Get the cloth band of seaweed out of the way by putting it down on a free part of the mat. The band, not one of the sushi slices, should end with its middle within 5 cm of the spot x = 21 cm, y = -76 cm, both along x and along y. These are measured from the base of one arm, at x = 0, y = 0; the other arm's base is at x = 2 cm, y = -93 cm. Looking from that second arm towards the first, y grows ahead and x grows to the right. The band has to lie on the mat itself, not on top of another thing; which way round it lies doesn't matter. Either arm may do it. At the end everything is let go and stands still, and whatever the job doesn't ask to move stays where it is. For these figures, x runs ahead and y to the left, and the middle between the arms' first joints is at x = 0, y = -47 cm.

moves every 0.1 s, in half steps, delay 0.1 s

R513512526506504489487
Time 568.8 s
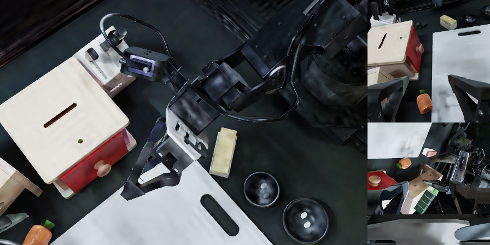C567 R483628281427549452490423438062 L453646268552557564435478572061

R528524550510508479487
R527520552512508481492
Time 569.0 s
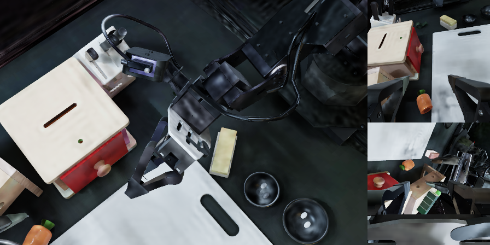C567 R485630283429553453486424436054 L453646268552557564435478572061

R525524559515512481500
R531534562519514476500
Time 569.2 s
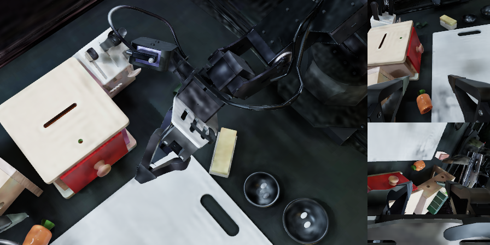C567 R488632287432559456479427435049 L453646268552557564435478572061

R521524549519510485500
R521526549523510486500
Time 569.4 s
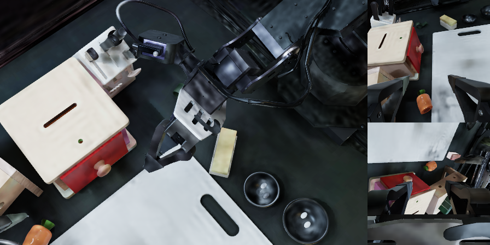C567 R490635292435566462471432432049 L453646268552557564435478572061

R524534554527514482500
R527540560532514481500
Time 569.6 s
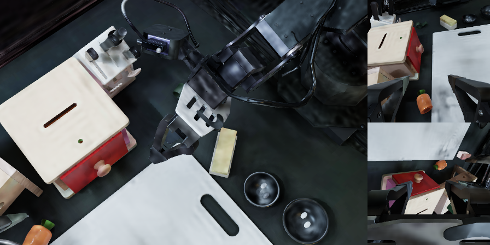C567 R492637296437571469465438429049 L453646268552557564435478572061

R528544556534514481500
R528542550536512483500
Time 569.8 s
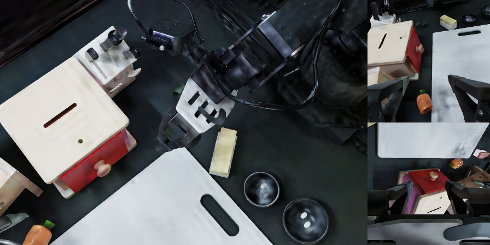C567 R494641302440577479458447426049 L453646268552557564435478572061

R528544547540510484500
R523544544541508486500
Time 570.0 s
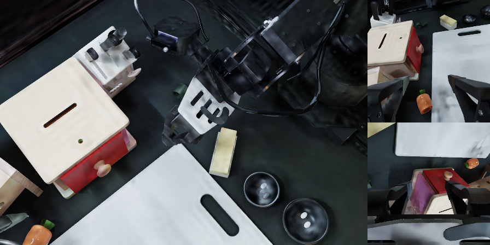C567 R497645306444582490452458423049 L453646268552557564435478572061

R522544540541506488500
R513528526527504494500
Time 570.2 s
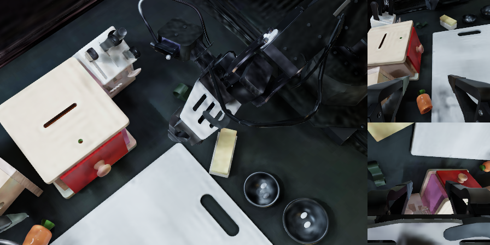C567 R499649310448585501448469420049 L453646268552557564435478572061

R511524523526502495500
R509522521527502496500
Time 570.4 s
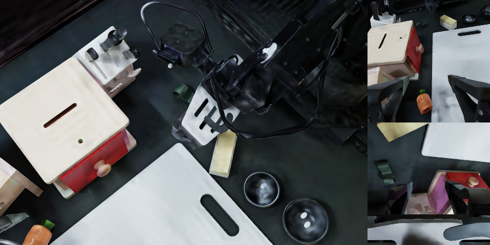C567 R500651312449586509447477419049 L453646268552557564435478572061

R511524523527502496500
R508516514520500498500
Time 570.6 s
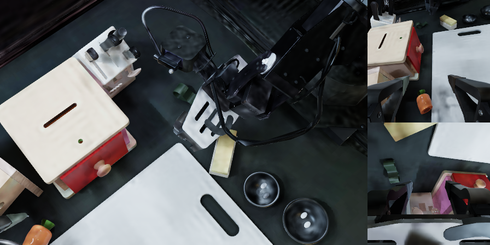C567 R501653313451586515446484418049 L453646268552557564435478572061

R507514513516500499500
R507514513516500499500
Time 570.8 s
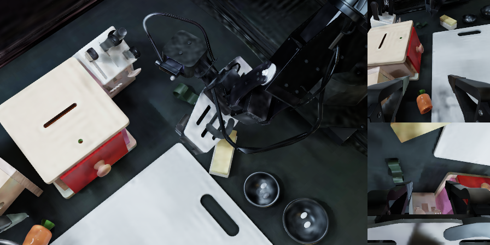C567 R502655314451585520446488417049 L453646268552557564435478572061

R507514513518500499500
R505514511518500499500
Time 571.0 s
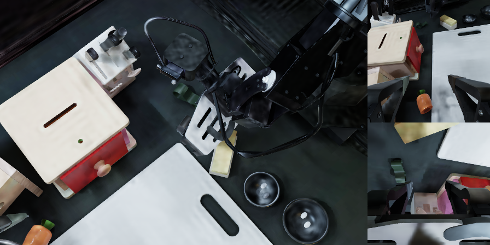C567 R502656315452584524445492417049 L453646268552557564435478572061

R505512511517500500500
R504510510514500500500
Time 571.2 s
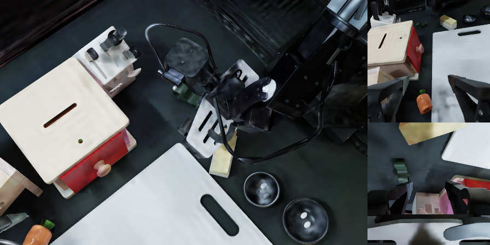C567 R503658316452583528445497416049 L453646268552557564435478572061

R501504507508500500500
R500502506
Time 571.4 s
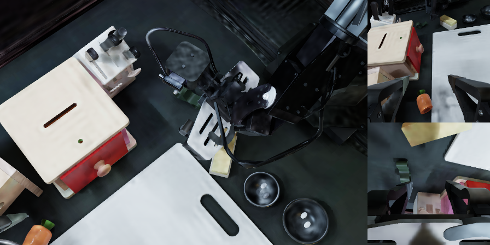C567 R503658317452582531446499416049 L453646268552557564435478572061

hold
hold
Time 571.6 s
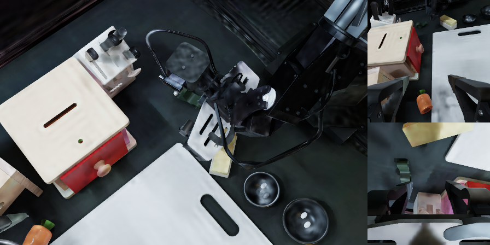C567 R503659317452582531446500416049 L453646268552557564435478572061

hold
hold
hold
